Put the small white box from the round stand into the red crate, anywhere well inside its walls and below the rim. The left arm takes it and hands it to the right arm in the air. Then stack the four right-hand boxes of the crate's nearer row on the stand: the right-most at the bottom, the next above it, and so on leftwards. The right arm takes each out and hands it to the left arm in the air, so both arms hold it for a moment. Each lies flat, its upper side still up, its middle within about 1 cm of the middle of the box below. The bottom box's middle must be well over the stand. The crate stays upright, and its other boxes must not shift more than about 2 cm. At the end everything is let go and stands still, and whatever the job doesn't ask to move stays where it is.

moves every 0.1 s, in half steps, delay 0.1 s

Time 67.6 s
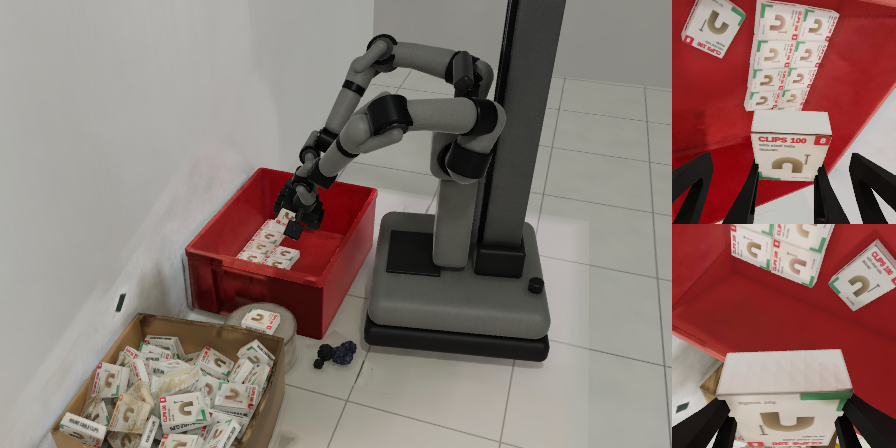C534 R462768650453585476588544485057e529662696 L465759634465585539410458510085e525654578

R499498496 L497498506
L499498504
L499498504
L499498504
L499498504
L499498504
L499498504
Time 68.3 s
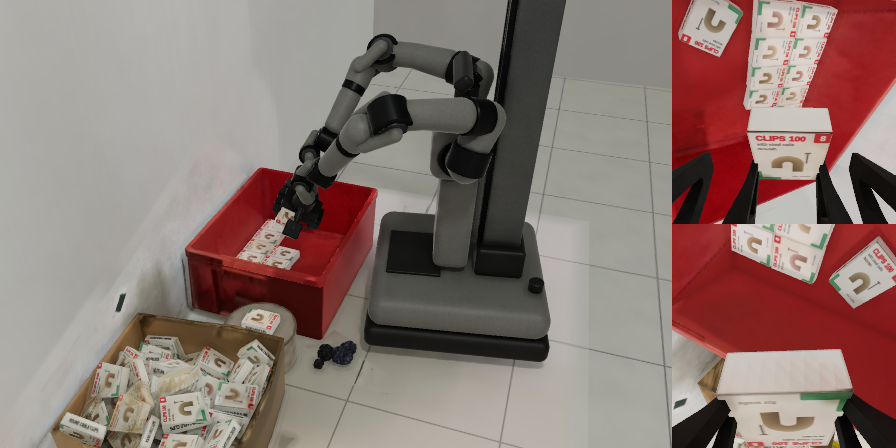C534 R461767649454585476589544486057e529662695 L465759634465585540410457511085e525654578

L499498504
hold
hold
hold
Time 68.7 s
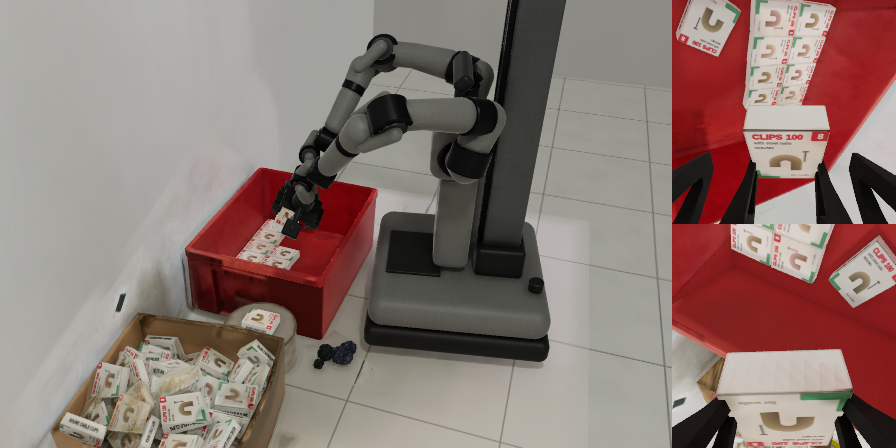C534 R461767649454585475589544487057e529662695 L465759634464584540411457512085e524654579

hold
L493512519500498500500
L485524538
L485536534
L485540526
L486534512
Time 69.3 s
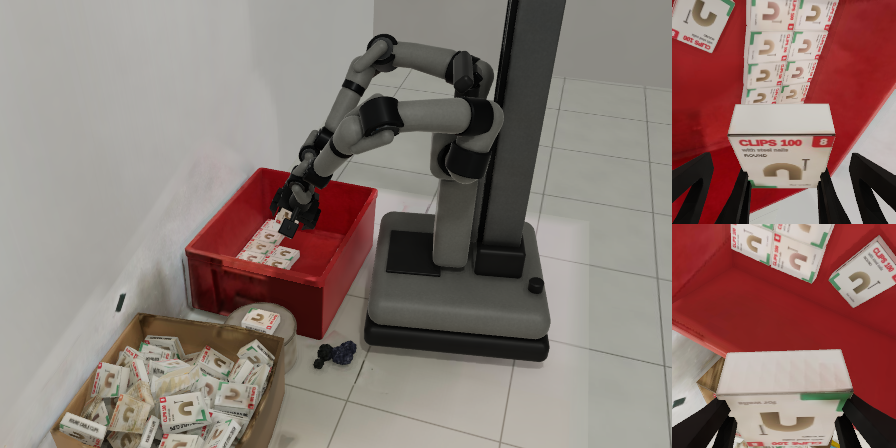C534 R461767649454585475589544487057e529662695 L462763640465585540411457514085e520657582

L487526510
Re501494490 L491514509
Re500494488 L491506505e496502515
L492502501498498502481e500496514
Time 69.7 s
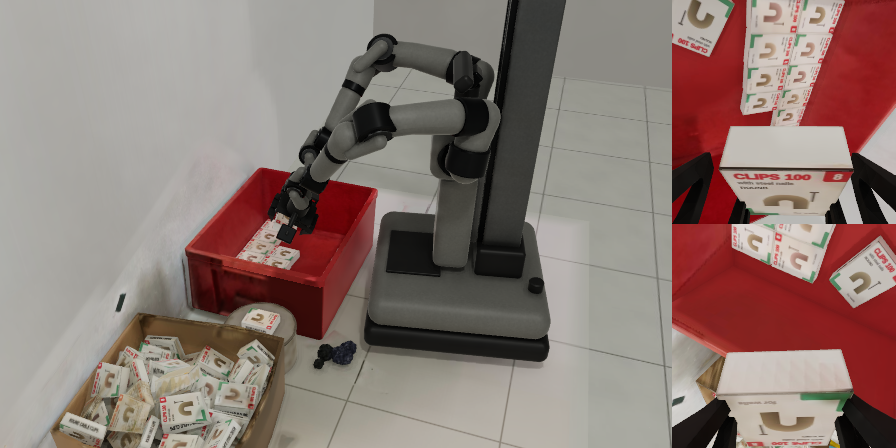C534 R461767649454585475589545487057e529662695 L461768641466585540410458513085e517661584

L496502503500498502481
L496498499500496502469
L499498496500496502479
L500498498500498500483
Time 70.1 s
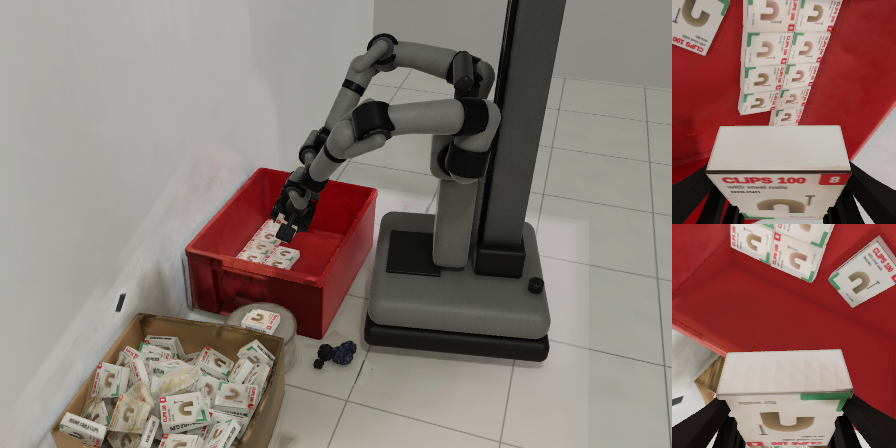C534 R461767649454585475589544488057e529661694 L460768643465585540411457513062e517661586

L497498496500496502483
L499498496500496500483
L497498496
R502502502500500500514 L498498498
R502500502500500500510 L496498499
R502500500500500500525 L497498496
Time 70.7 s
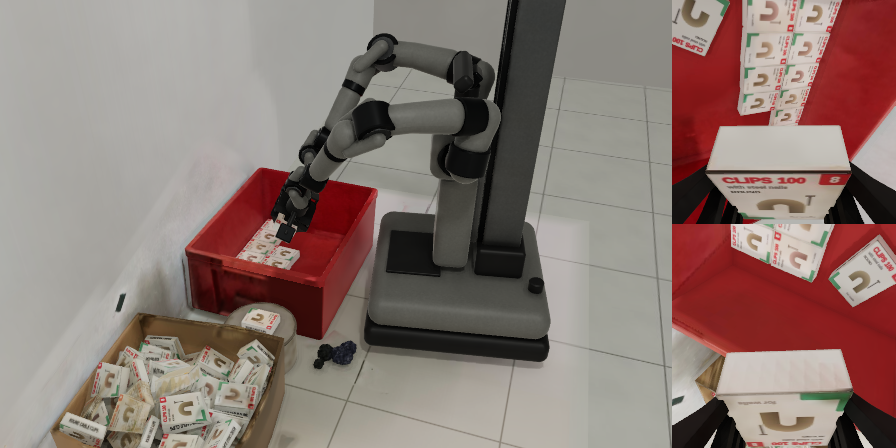C534 R461767649454585475589544488059e529661694 L460768642465585540411457513062e517661586

R502500500500500500518
R503498520500500500510 L495498478
R505494538 L492498459
R502506556502510498495 L489500435500488498490
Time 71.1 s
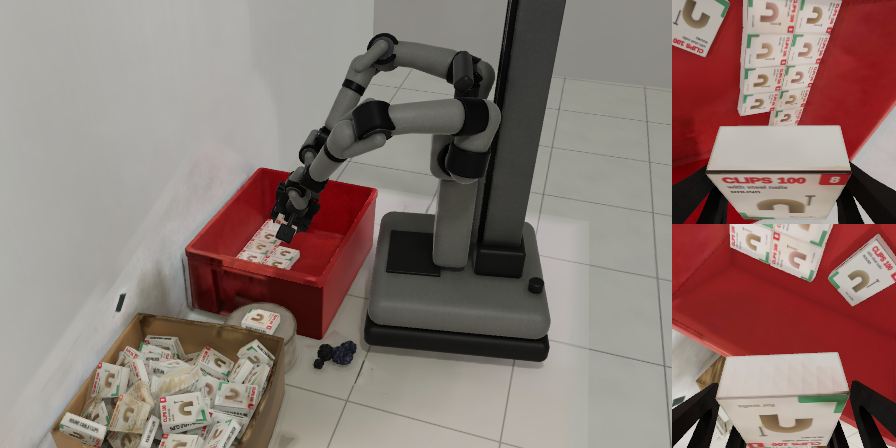C534 R462767649454585475589544487083e529661694 L460768642465585540411457513062e517661586

R498520559501520496495 L488500425499478494490
R498522545501520496500 L491498437501478492490
R496534543499526494492 L491500437501472490490
R489540540499534492492 L490502431500464488490
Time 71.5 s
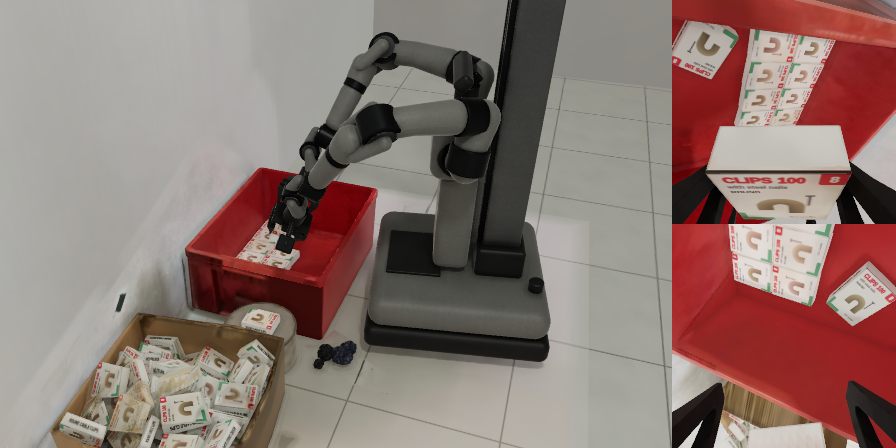C534 R462770660454587480588541476076e530662698 L458768629464586536408460502062e519660580

R490548542499538490489 L488502425500458488490
R489546534497536492494e485548522 L486502425500458488490e509514450
R489548534495536493490e485550522 L488502425502460486490e511520446
R493552539495538491493 L492504426504460485490
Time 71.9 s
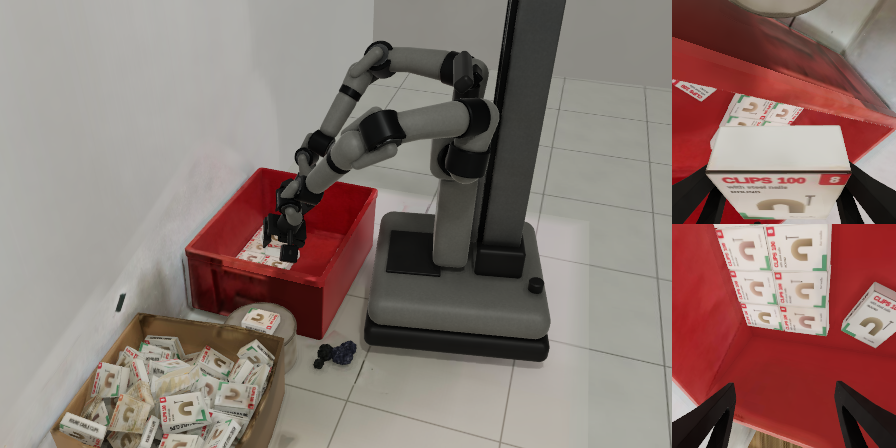C534 R459777667455589490581537455063e528669700 L455768616462589526408466481062e521661574

R492552546497540490489 L496508426506460485490
R491548536495538493493 L492506424506460487490
R492546531493536495491 L490502429507458489490
R496548531493536493495 L491504433509458489490e509518464
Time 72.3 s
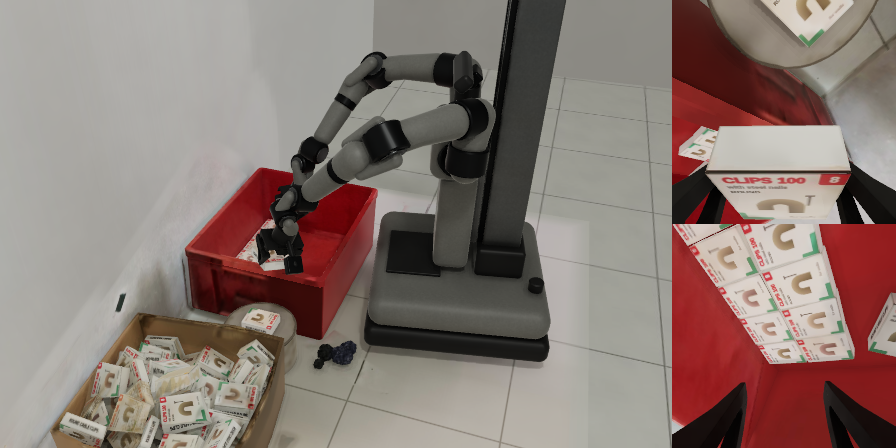C534 R456788676459591499565529429047e525678703 L453769601465592519415477453062e523664567

R498546527493536493493 L491510435509460489490e507522465
R496544527495538495500 L493518432509458489490
R499544520493538495495 L498528442509458489490
R501544520491536495500 L498532454511460490490
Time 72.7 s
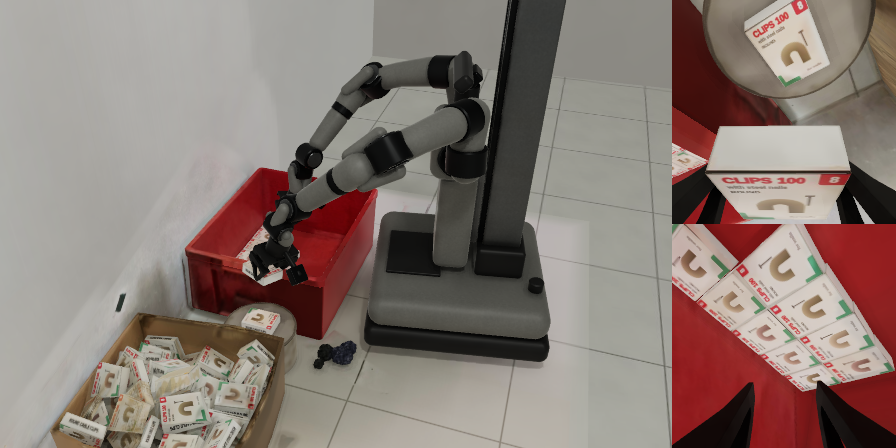C534 R455796682463593505543522412039e524686705 L451771589467593515430487430062e523667562

R500542518491536495500 L495536466509466495490
R500540518492536497500 L498542472505468495490
R500538516494536499500 L502542486505474495490
R502538514492534499500 L501538494506480497490
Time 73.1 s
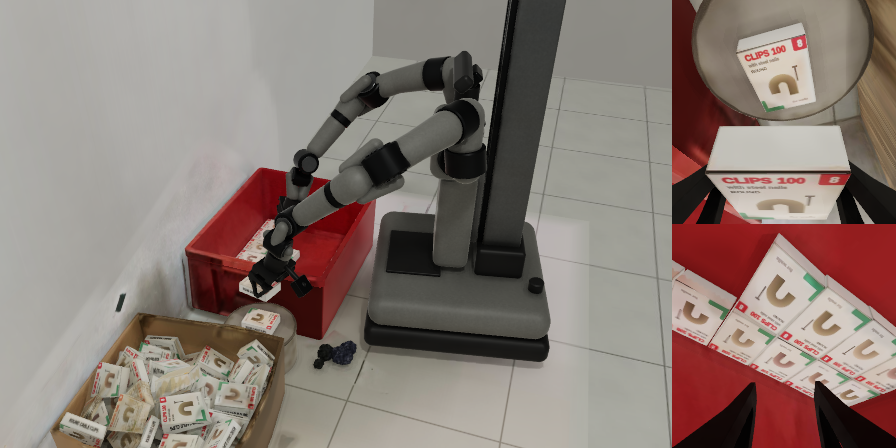C534 R454804685467594509518515403037e523694705 L450779583468594514446494416062e522673560

R502534512494532499495 L499532496504482497490e496528488
R501530510494528499495 L498528498504484499490e496526488
R501526510494526501500 L503528495504486497490
R501524510496524501500 L507528491501486496490
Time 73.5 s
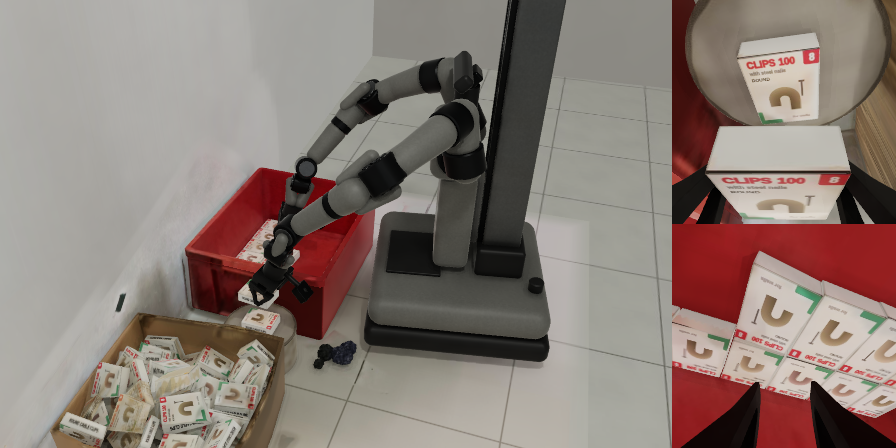C534 R454810687470595510496510401032e523699706 L450785584468594514455498411062e520678559

R503522510496522501500 L501522494502488498490
R501522510496520501500 L501520496502488500490
R503522508496522501500 L496518501502490502490
R501520510496522503500 L498518498502492500490
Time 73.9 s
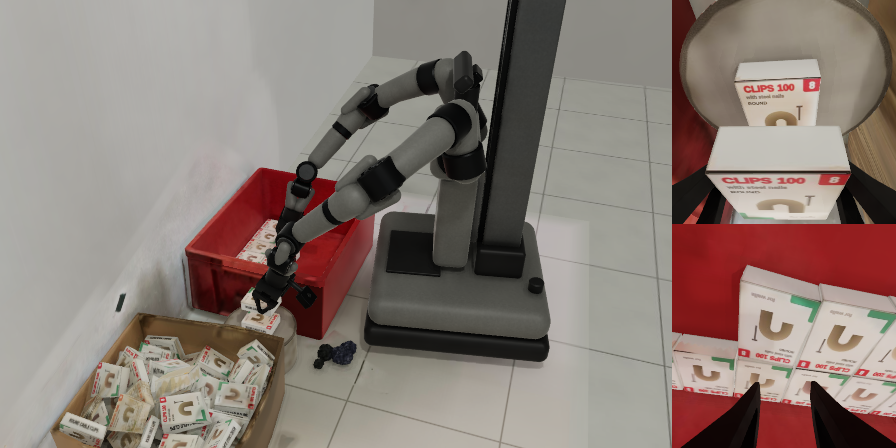C534 R454813688471595511482506402032e524703707 L451789582468594513461499408062e520680558

R503512506498512500500 L498512498
R503512508498510500500 L498510500
R499512504498512502500 L496508503
R503514508498514502500 L494508501
